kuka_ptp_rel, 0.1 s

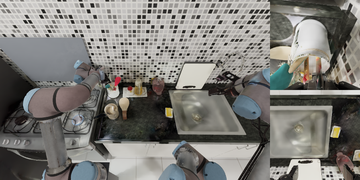R joints 45 -126 111 -95 -71 -41, 373 -397 451, 45 0 -89, 0 100 1, 87. L joints 93 -51 79 -121 -134 87, 725 319 176, 8 -70 -71, 99 10 1, 12. Camera -49 71 1006, 63 1 -78, 1 -100 0

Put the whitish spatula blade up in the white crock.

R: GRIP(87.4)
L: PTP_REL {A1 0.02, A2 0.06, A3 0.04, A4 -0.08, A5 0.00, A6 0.03}
L: GRIP(0.0)
